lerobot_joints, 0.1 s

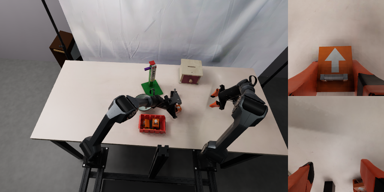R joints -29 111 -71 26 62 57, 339 -393 91, 15 38 -91, -97 22 -7, 63. L joints -52 132 -83 -77 18 93, 313 -171 23, 20 -67 -72, -95 -30 2, 39. Camera -193 48 943, 54 0 -84, 2 -100 2
{"right_j1.pos": -29.4, "right_j2.pos": 110.9, "right_j3.pos": -71.0, "right_j4.pos": 26.0, "right_j5.pos": 62.0, "right_j6.pos": 56.9, "right_grip.pos": 63, "left_j1.pos": -52.0, "left_j2.pos": 132.1, "left_j3.pos": -83.2, "left_j4.pos": -77.0, "left_j5.pos": 18.0, "left_j6.pos": 93.0, "left_grip.pos": 39}

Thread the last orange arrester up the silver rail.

{"right_j1.pos": -29.4, "right_j2.pos": 110.9, "right_j3.pos": -71.0, "right_j4.pos": 26.0, "right_j5.pos": 62.0, "right_j6.pos": 56.9, "right_grip.pos": 65, "left_j1.pos": -52.1, "left_j2.pos": 132.8, "left_j3.pos": -83.8, "left_j4.pos": -81.5, "left_j5.pos": 17.2, "left_j6.pos": 98.0, "left_grip.pos": 0}
